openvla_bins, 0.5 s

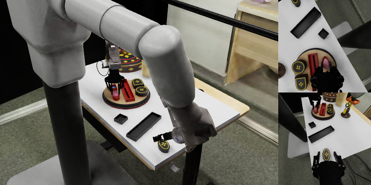R 94 163 1070, -25 23 94, 94 -19 29, 60. L -107 -3 1323, 5 97 23, -99 8 -14, 25. Camera 783, 0 -83 -55

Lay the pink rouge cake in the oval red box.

128 128 128 128 128 128 212 128 129 129 128 129 128 144
